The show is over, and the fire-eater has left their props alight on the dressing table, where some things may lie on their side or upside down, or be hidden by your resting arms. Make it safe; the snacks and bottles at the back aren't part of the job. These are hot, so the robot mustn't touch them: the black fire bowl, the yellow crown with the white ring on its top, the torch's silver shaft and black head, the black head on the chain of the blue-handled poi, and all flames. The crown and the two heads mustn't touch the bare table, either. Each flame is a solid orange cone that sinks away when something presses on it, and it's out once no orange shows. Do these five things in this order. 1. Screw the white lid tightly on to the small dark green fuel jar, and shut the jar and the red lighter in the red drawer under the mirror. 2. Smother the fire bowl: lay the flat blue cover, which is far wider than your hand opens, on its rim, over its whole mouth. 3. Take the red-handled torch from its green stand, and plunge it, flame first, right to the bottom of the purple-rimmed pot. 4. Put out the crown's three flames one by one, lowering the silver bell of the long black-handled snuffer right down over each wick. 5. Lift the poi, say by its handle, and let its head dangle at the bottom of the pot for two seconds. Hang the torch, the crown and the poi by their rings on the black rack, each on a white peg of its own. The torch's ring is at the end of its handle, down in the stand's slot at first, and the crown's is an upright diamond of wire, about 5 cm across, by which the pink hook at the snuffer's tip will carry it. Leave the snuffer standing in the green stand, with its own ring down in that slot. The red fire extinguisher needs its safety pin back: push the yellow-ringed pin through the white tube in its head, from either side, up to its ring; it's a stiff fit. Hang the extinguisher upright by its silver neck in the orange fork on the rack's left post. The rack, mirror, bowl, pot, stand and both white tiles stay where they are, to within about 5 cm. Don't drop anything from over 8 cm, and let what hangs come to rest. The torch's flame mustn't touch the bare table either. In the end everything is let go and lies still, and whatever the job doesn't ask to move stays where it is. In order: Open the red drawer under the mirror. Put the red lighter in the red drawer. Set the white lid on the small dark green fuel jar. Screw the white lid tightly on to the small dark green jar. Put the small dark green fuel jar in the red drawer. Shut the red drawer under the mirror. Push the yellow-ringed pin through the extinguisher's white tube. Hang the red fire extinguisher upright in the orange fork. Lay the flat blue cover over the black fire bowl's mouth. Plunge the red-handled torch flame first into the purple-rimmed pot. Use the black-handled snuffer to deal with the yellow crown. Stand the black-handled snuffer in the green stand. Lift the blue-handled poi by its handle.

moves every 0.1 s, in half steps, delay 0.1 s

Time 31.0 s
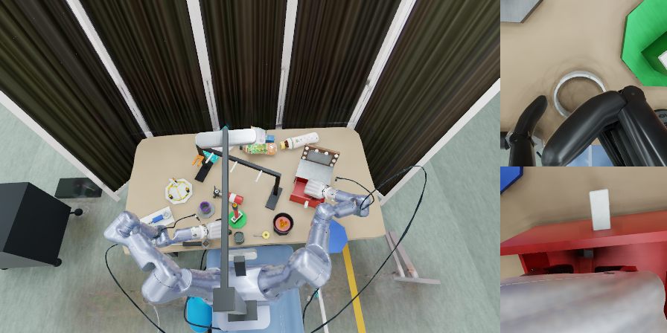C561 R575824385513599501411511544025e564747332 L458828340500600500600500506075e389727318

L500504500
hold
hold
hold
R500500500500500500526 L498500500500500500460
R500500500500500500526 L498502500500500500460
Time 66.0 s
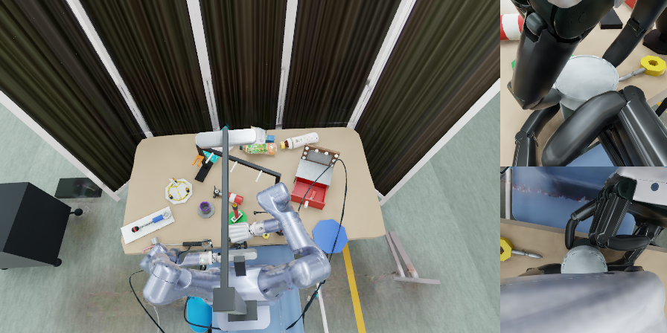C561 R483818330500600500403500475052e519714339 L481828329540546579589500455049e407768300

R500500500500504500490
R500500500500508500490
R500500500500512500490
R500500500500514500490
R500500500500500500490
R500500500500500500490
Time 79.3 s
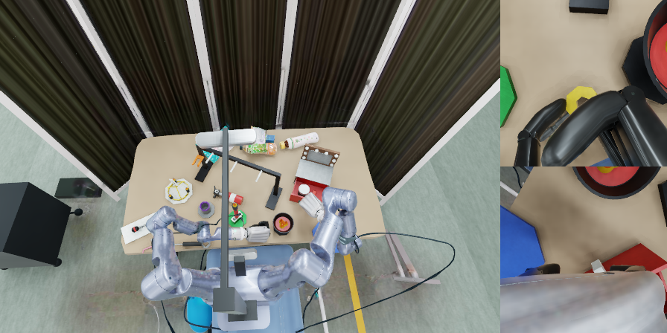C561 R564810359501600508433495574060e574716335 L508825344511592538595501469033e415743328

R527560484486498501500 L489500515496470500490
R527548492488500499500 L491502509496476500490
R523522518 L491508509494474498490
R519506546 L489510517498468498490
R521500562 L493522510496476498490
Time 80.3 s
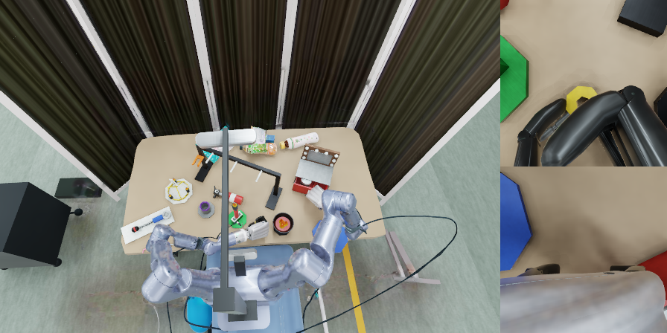C561 R575820374500600500433500575060e574720335 L505831349499592539600501500033e410757316

R508502527
R506502525
R504502520
R503502512 Le507494509
R501502510 Le509494511
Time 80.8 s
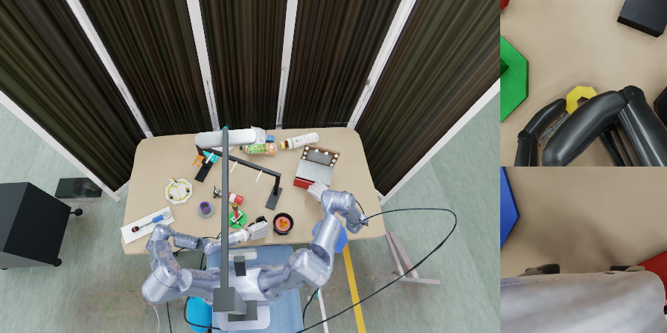C561 R577820380501600500433500575060e574721335 L505830349499592538600501500033e411757316

R503502512
R503500512
R503500512
R503502508
R504500506
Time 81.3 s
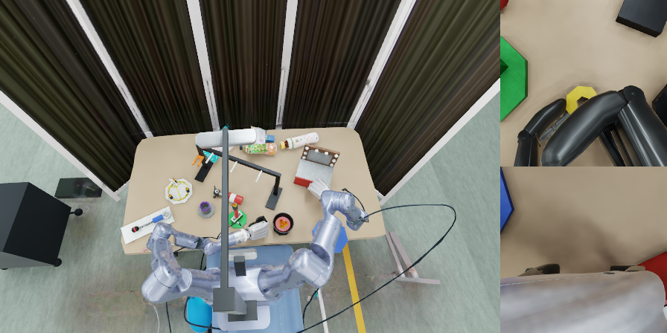C561 R577820383500600500433500574061e574721335 L505830349499592539600501500033e411756317

R504500506
R504500506
R504498504
R504498504
R504498504
R504498504
R504498504
R504498504502500500489 L500500500500500500539
R504498504502500500489 L500500500500500500539
R504498504 L500500500500500500526
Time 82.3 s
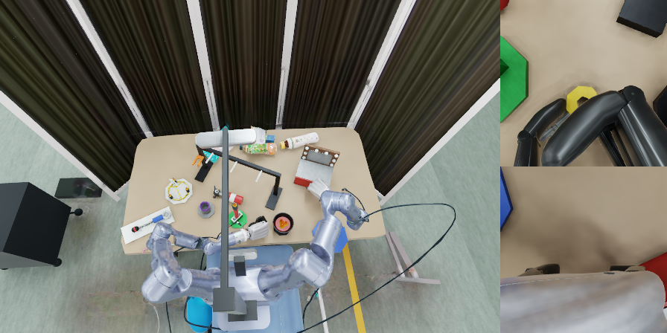C561 R577820383500600500432500574059e574722335 L505830349499592539600501500045e411756317

R504498502 L500500500500500500507
R504500502
R504500502
R504498502
R483494481 L492474493
R463488459500500502500 L485446485
R455488460 L485448487
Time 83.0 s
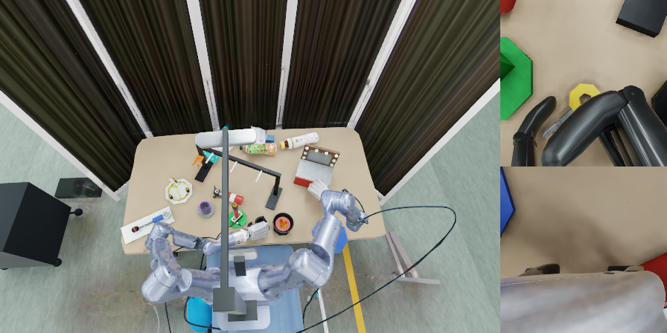C561 R576819380501600501433500574057e573720336 L504827348499592539600502499058e409755318

R450484472 L470468476
R440478477498498506500 L453480462
R429474481497498508500 L445486454
R457484487 L466490473
R455484486500498504500 L462488479496492498500
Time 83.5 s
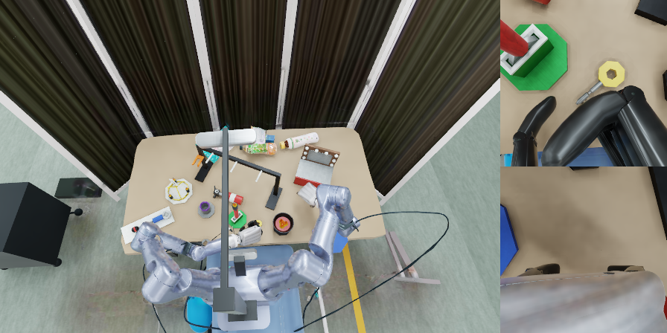C561 R562815374497600499432498573057e569714338 L495820340499592538600501499058e399750315

R445480484500498504500 L446482476494488494500
R427474482499496508500 L436480473492488493500
R455484488 L457488485496492496500e469482482
R457484489498498504500 L462486493494490494500
R443480484498498504500 L454480494491486491500
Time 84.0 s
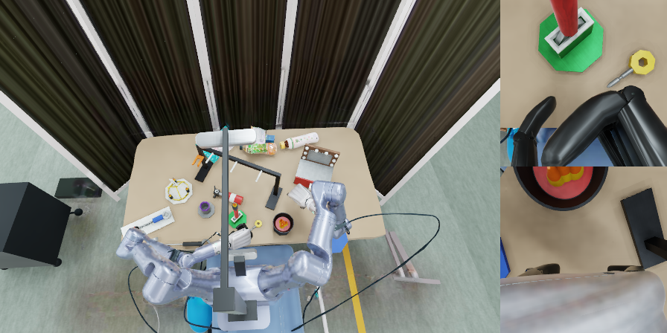C561 R550810370494600499431496572057e564710340 L483816335501594533600496508058e389746309

R427476482498496506500e482472503 L444478498491482491500
R455484488e494482500 L464488497494488494500
R457486491496498506500 L468488500494488494500
R443486486494498506500 L462484501491486491500
R425480484492496505500 L454482504489482489500
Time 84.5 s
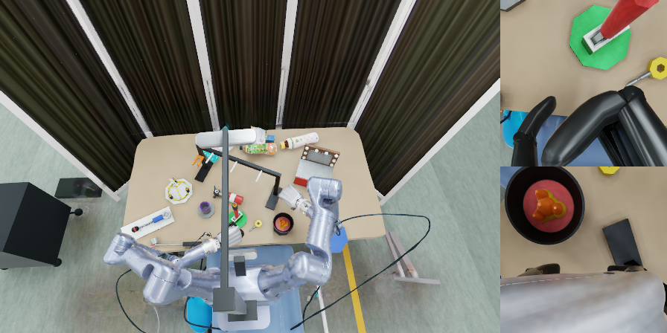C561 R537806367490599497429495571057e559704340 L473811334505597525597489522058e382741303

R455488490494496504500 L470488504494488494500
R454492492492496503500 L475490506494488496500
R441496489488496503500 L471488510491486491500
R423492490485494507500 L463486515489482489500
R454496492490496503500 L475490510494488496500
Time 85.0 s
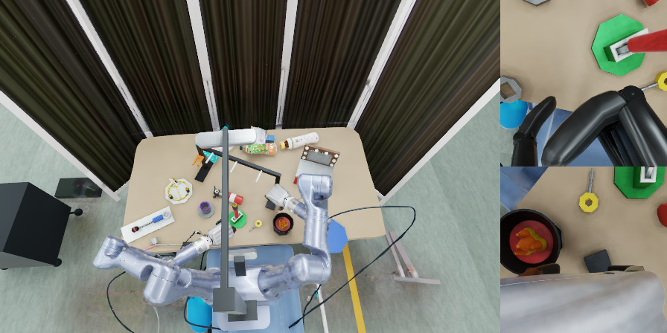C561 R522803365486598488428498569057e551699341 L465808335511598517592484536059e378735299

R463512481494498502500 L483490513494488494500
R456530469494502504500 L481490519491484489500
R443538458492502505500 L472488526491482489500
R457544457494504504500 L476490528489482489500
R469550454498506502500 L479492533489480489500
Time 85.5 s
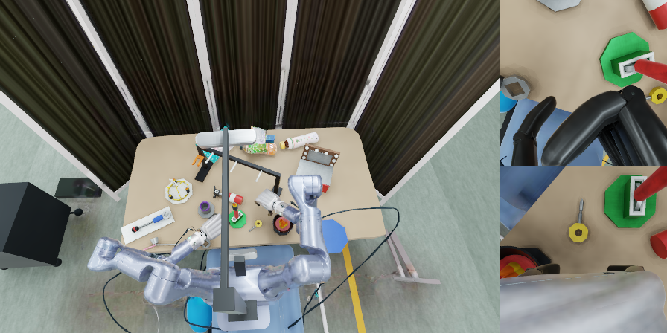C561 R510809359483597483428500569057e544704342 L459806340517598510584480550059e376731297

R477552454498508502500 L484492531489482489500
R479544458498506502500 L487492541487478487500
R481538464498506502500 L488492553485474485500
R487522481e504534498 L491492560483472483500
R496508494e508510499 L493494562483474485500
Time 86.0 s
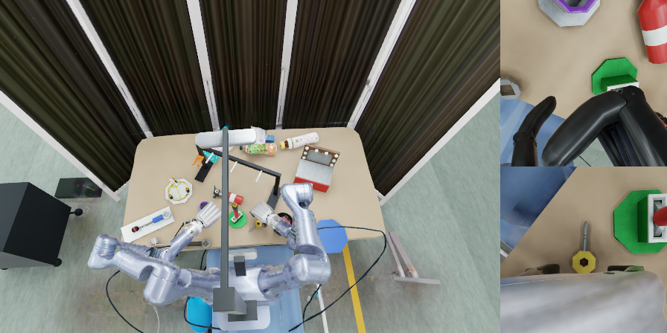C561 R505820350482597483432500573057e540720344 L455804350529596502569478569059e376729300

L497500566483474485500
L503504568481472483500
L513512567483476485500
L523516566487480487500
L522516554489484489500
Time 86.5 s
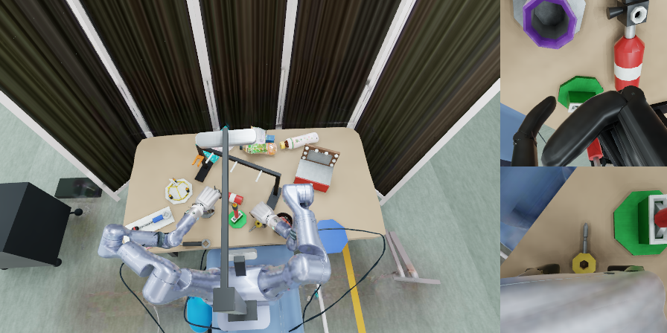C561 R505820350481597483432500573057e541722343 L455805367542591496547482586059e381729308

L527520544493488491500
L529526538494492494500
L530524532494494494500
L524518528496496496500e530512526
L520514522498496498500e526508522
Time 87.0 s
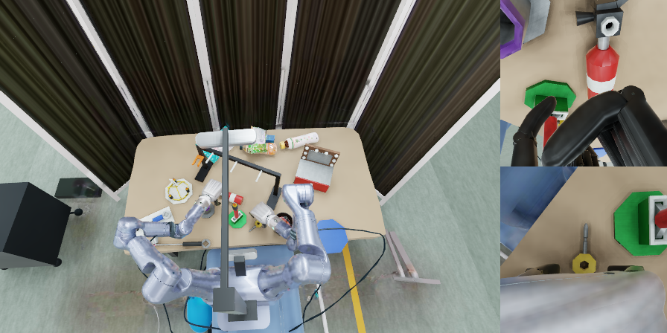C561 R505820350481597483432500573057e541722343 L461810378548587494538485591059e389734316

L511510511
L507510509
L507510511498498498500
L511508509
L511508509
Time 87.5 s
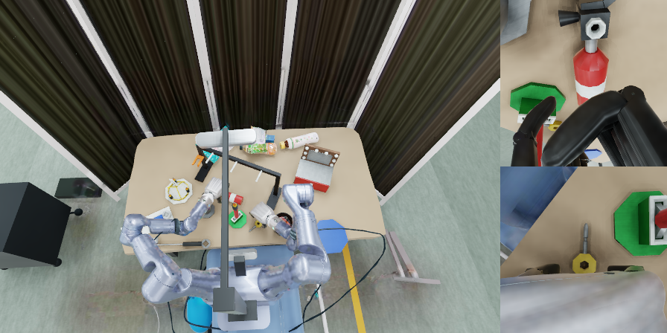C561 R505820350481597483432500573056e541722343 L463813382549587495535486592059e393736319

L511508511498498498500
L511508511
L510506507
L506504502
L504502500
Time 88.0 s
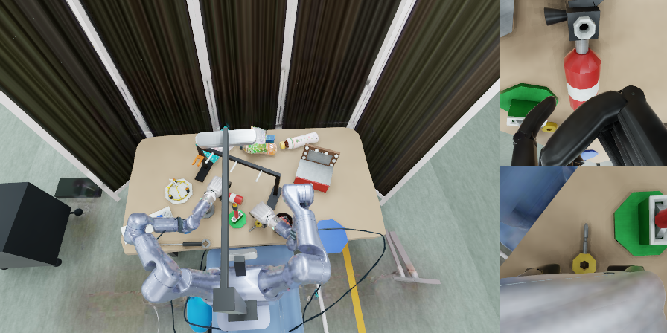C561 R505820350481597483432500573056e541722343 L465814384550586495534486593059e395737320

hold
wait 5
R500516500 L502518502
R500528500500502500500 L504532504498498500500
R500530498 L504536500
R500526500500504500500 L504530500
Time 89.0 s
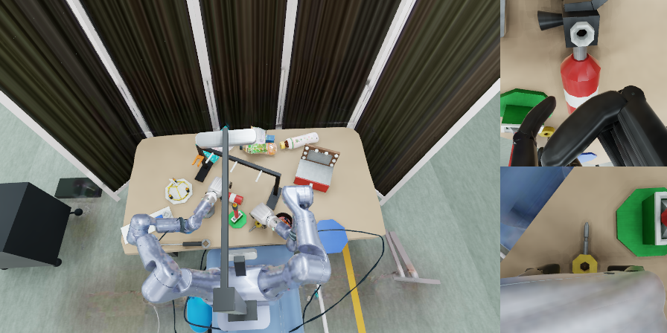C561 R505824349481597483432500573056e541725343 L466818385551586494533486593059e397740320

R500516500 L502518500
R500512500 L500514500
R498512502 L498516502
R498512502 L498518500
R498512502 L500516500
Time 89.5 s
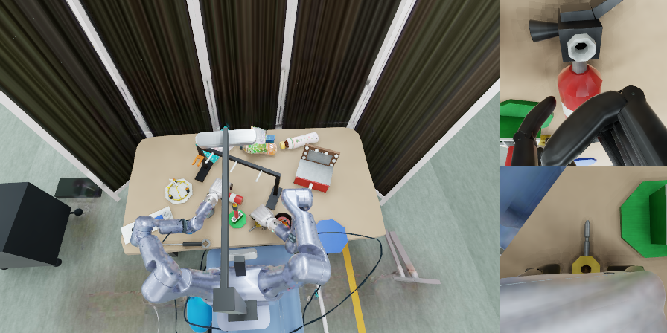C561 R505828349481597483433500574056e541729342 L467823385551586494533487593059e399744319

R500512502 L500516500
R500512500 L500514500
R500506500 L498508498
L500504498
hold
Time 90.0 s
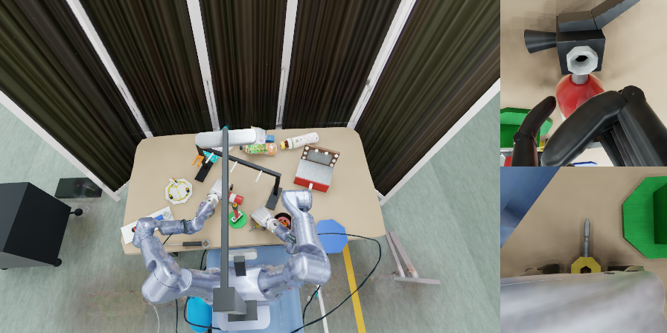C561 R505830349481597483433500575056e541731342 L467826386551586494533487593059e400746319

hold
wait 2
R498500500500500500460 L498500500498500498460
R500500500500500500460 L498500500498500498460
R500500502500500500473 L496500502500500500462
R498500502500500500473 L496498504502500502462
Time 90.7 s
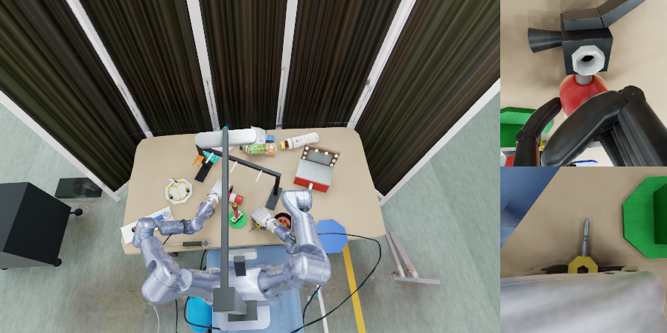C561 R505830349481597483433500575033e541731342 L467826385551585493534487593044e399745319

R500500500500500500473 L496498504502500502462
R500466502502500500490 L490464499506504502490
R502432504502498502490 L482428495512508505490
R504418520509490511490 L468426494521514508490
R512422531515482517490 L459446489527520508490
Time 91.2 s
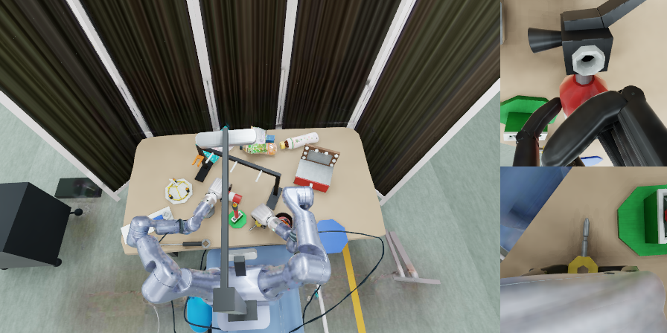C561 R505822350479596483432498573033e543725343 L465817384549587496539482590044e395741318

R517438533517478517490 L455458485529524510490
R517450533517478517490 L457458485529524512490
R519456534517478519490 L461462481529524512490
R519456534517478519490 L466464477531524512490
R519456534517478517490 L470468474531524514490
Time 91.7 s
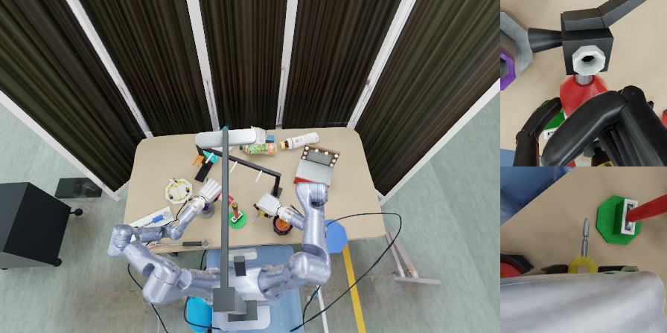C561 R509808358465593491422476558033e554718343 L456807379542590509559466573044e384736308

R517454533519478519490 L476472472531522512490
R516460529517480517490e539506489 L483476467531522510490
R514466523513482513490 L487480461529522512490
R505480512508490507490 L495484458529522512490
R500492504 L500486454531522510490
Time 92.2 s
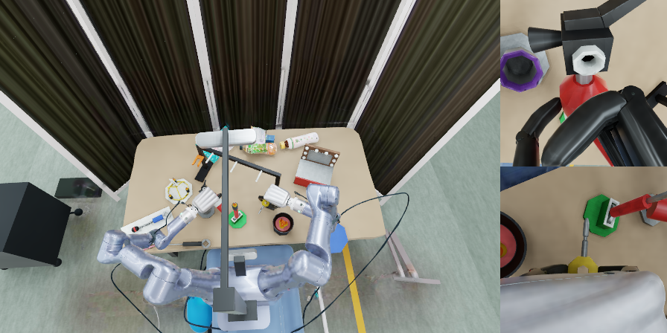C561 R513798365453588495419459541033e562719341 L452801370535590525576457548044e379734303

L504490448531522510490
L510494445529522510490
L512494445529524508490
L512494445529524508490
L518496443529522510490
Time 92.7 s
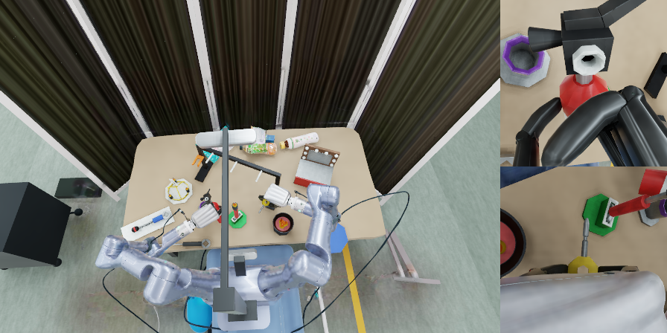C561 R513798365453588495418458540033e562719341 L454800356533584542588456518044e379737300

L522498444527522510490
L533502442527522510490
L538504445529522510490
L548506448525520508490
L554508454523516508490
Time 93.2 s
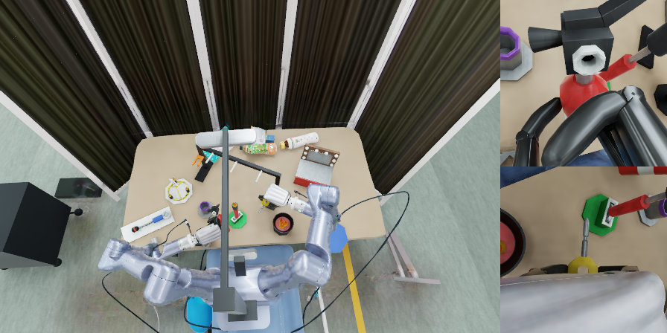C561 R513798365453588495418458540033e562719341 L462801341534575557593466489044e380741299

L547508463518512505490
L550510470516514505490
L558512474519514508490
L564514473519514508490
L567516485519516508490
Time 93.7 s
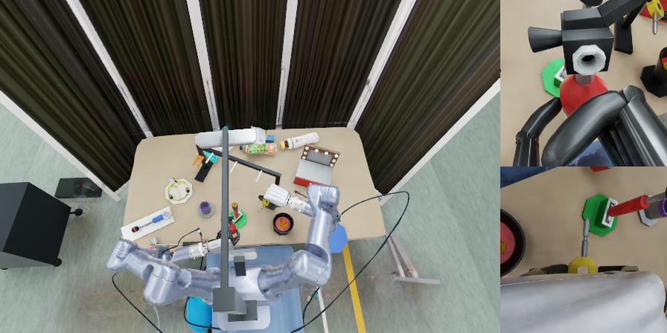C561 R513798365453588495418458540033e562719341 L475804333536566565593477472044e385747300

L570516497521518508490
L554512502520514506490
L545510512516514503490
L543512519516514505490
L538508521516512503490
